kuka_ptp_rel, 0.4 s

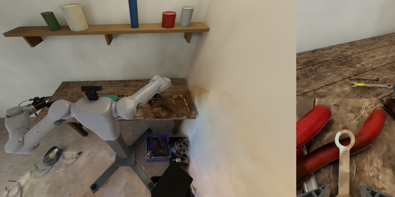R joints -168 42 104 -54 80 -38 64, 422 -355 23, 3 61 -79, 100 -3 1, 24. L joints 156 -46 -160 -91 -59 4 -72, 248 505 215, 84 -47 -26, -48 -88 3, 83. Camera -399 -332 942, 65 0 -76, -1 -100 -2

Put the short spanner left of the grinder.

R: PTP_REL {A1 -0.64, A2 0.37, A3 0.06, A4 -0.12, A5 -0.07, A6 -0.06, A7 -0.82}
R: GRIP(22.9)
